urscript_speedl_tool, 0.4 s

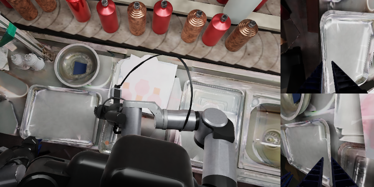R -168 1014 122, -49 84 23, 84 52 -12, 19. L -430 1022 -7, -5 92 39, 12 -38 92, 23. Camera 1076, 0 98 20, 100 0 0

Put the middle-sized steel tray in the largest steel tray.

speedl(in_tool([-0.003, -0.002, 0.005, -0.01, 0.00, -0.03]), a=5) # right
rq_move(210) # right
speedl(in_tool([-0.002, -0.008, 0.000, 0.00, 0.00, 0.00]), a=5) # left
rq_move(200) # left
